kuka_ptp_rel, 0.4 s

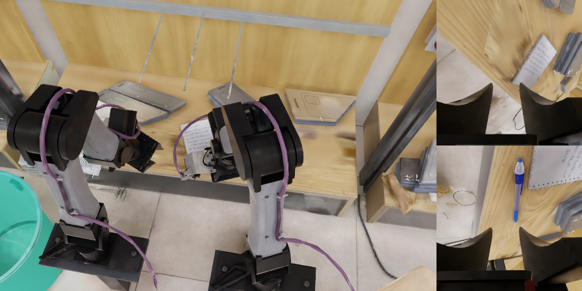R joints 26 109 42 -8 3 -88, 308 -92 70, 26 7 -96, 88 38 27, 44. L joints -1 100 20 24 3 -68, 295 143 78, 57 -6 -82, 74 -39 54, 43. Camera -210 -123 1012, 51 9 -85, 17 -99 0

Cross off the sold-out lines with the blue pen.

R: PTP_REL {A1 1.04, A2 -1.93, A3 -1.49, A4 -0.53, A5 0.27, A6 0.98}
L: GRIP(43.2)
